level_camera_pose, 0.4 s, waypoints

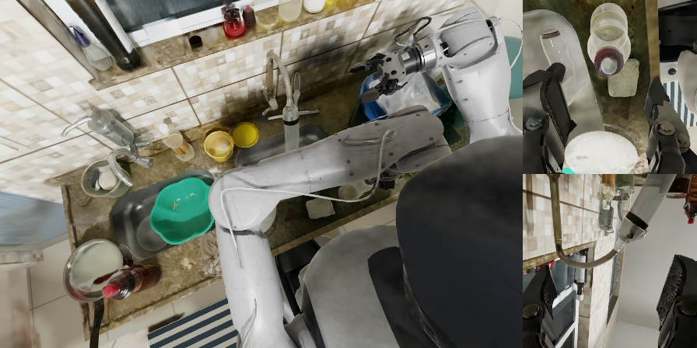R 267 505 426, -86 49 -13, 20 9 -98, 88. L 315 578 179, 22 97 5, 22 0 -98, 61. Camera 818, 0 95 30, 100 0 0
R567626356414549487520509402088 L579644295522597505522500402061

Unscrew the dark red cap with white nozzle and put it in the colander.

R567626356414549487520509403087 L579654295522597506522501402058
